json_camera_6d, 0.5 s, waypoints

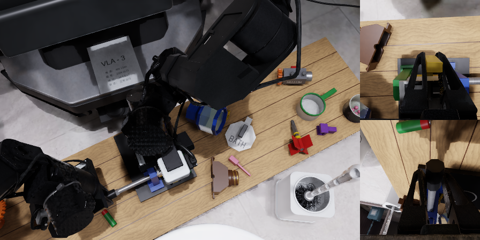R -150 153 695, 34 38 86, -42 -76 50, 17. L -12 111 669, 25 80 54, -91 38 -14, 12. Camera 912, 0 -35 -94
{"right": {"position": [-0.150, 0.153, 0.695], "rotation": [-0.842, 0.531, 0.100, -0.418, -0.757, 0.501], "gripper": 0.017}, "left": {"position": [-0.012, 0.111, 0.669], "rotation": [0.318, 0.462, -0.828, -0.914, 0.381, -0.139], "gripper": 0.012}}

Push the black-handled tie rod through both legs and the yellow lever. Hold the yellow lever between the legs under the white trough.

{"right": {"position": [-0.140, 0.150, 0.694], "rotation": [-0.857, 0.504, 0.106, -0.424, -0.807, 0.411], "gripper": 0.000}, "left": {"position": [-0.012, 0.111, 0.669], "rotation": [0.320, 0.462, -0.827, -0.914, 0.379, -0.141], "gripper": 0.000}}
